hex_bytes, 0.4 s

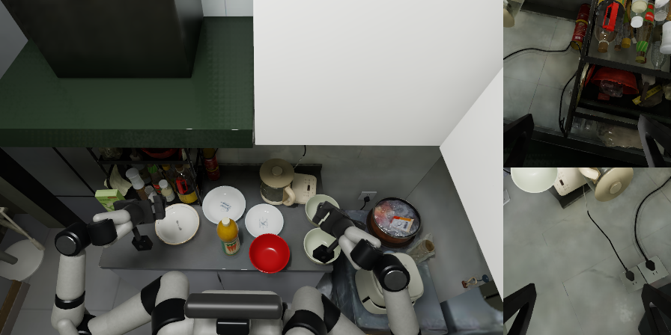R 220 801 384, -4 64 77, -84 -43 32, 89. L -315 803 428, 14 65 74, -98 21 -1, 89. Camera 1290, -1 83 56, 100 2 0

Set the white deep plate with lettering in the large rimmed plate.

800800800800800800023700980A8A8DE8E9570000
